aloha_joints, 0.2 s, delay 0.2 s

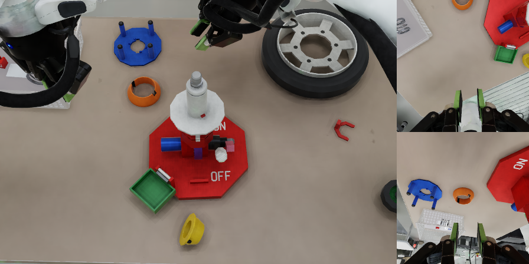R joints 33 20 -7 -96 41 117 83, 560 5 173, -12 53 -84, -96 -27 -3, 29. L joints -35 -26 6 -126 3 100 -2, 366 211 284, 0 0 -100, -45 -89 0, 23. Camera -13 -8 861, 47 2 -88, 2 -100 -1
[-0.617, -0.461, 0.105, -2.200, 0.053, 1.748, -0.039, 0.28, 0.569, 0.342, -0.128, -1.669, 0.716, 2.049, 1.442, 0.35]

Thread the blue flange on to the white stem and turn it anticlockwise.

[-0.617, -0.461, 0.105, -2.200, 0.053, 1.748, -0.039, 0.28, 0.527, 0.623, -0.065, -1.471, 0.942, 2.181, 1.420, 0.36]
